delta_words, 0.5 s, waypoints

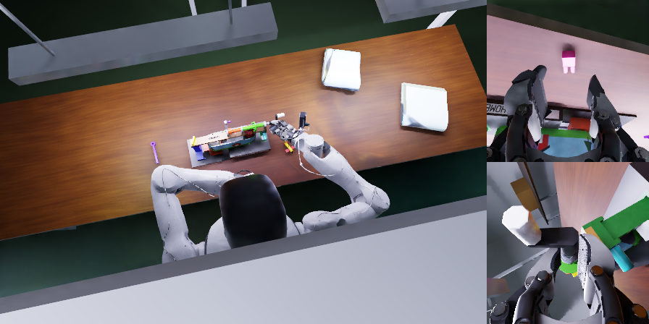R 134 1236 481, -63 44 64, 11 86 -49, 18. L -13 1360 200, -6 99 12, -89 0 -45, 41. Camera 1425, 0 97 23, 100 1 0

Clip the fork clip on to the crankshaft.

R left 3 near 2 tipaway 0 close 14 L right 0 tipaway 0 close 1
